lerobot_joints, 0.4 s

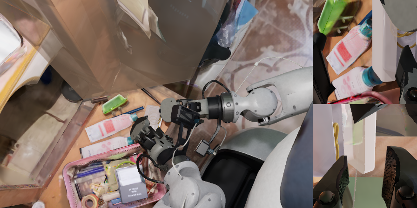R joints -98 -56 48 -97 -167 26 12, 339 -60 50, 83 55 -2, 1 1 100, 31. L joints 13 -63 30 -117 76 35 -57, 351 -5 69, 69 -38 -62, -71 -17 -68, 59. Camera 280 82 1078, 8 -15 -99, -88 -48 0
{"right_j1.pos": -97.8, "right_j2.pos": -56.3, "right_j3.pos": 48.1, "right_j4.pos": -97.4, "right_j5.pos": -167.3, "right_j6.pos": 25.7, "right_j7.pos": 11.5, "right_grip.pos": 26, "left_j1.pos": 13.1, "left_j2.pos": -62.9, "left_j3.pos": 29.7, "left_j4.pos": -117.3, "left_j5.pos": 76.4, "left_j6.pos": 35.4, "left_j7.pos": -57.3, "left_grip.pos": 49}

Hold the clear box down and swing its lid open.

{"right_j1.pos": -98.0, "right_j2.pos": -56.2, "right_j3.pos": 48.0, "right_j4.pos": -97.3, "right_j5.pos": -167.1, "right_j6.pos": 24.9, "right_j7.pos": 11.6, "right_grip.pos": 27, "left_j1.pos": 10.0, "left_j2.pos": -56.6, "left_j3.pos": 21.1, "left_j4.pos": -115.7, "left_j5.pos": 57.6, "left_j6.pos": 22.5, "left_j7.pos": -46.3, "left_grip.pos": 50}
